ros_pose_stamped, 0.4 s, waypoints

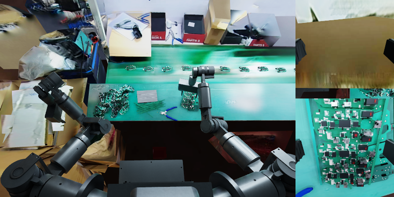R 608 -276 46, -2 -9 -100, -29 -95 9, 96. L 418 530 201, 0 0 -100, 100 -4 0, 96. Camera 16 39 1266, 42 -1 -91, -2 -100 0
right_pose: {position: {x: 0.6081, y: -0.2761, z: 0.0457}, orientation: {x: 0.988, y: -0.149, z: -0.003, w: 0.047}}
right_gripper: {position: 0.0956}
left_pose: {position: {x: 0.4180, y: 0.5301, z: 0.2012}, orientation: {x: 0.720, y: 0.694, z: 0.000, w: 0.000}}
left_gripper: {position: 0.0960}

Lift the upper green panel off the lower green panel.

right_pose: {position: {x: 0.6071, y: -0.2765, z: 0.0310}, orientation: {x: 0.988, y: -0.148, z: -0.007, w: 0.052}}
right_gripper: {position: 0.0957}
